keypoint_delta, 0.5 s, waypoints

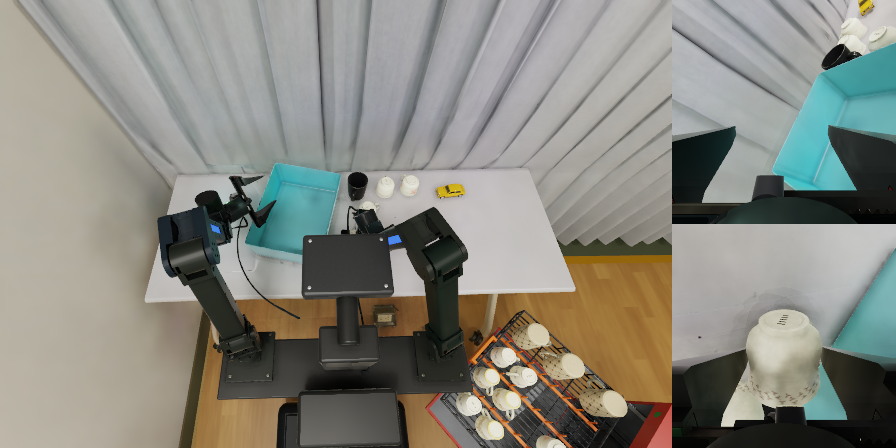R 62 952 435, -31 87 38, -95 -31 -6, 65. L -210 788 533, 71 16 69, 34 78 -53, 84. Camera 993, 0 88 47, 100 0 0

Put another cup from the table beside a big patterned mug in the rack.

R499461503459486497537511501 L500500500502503499498496503
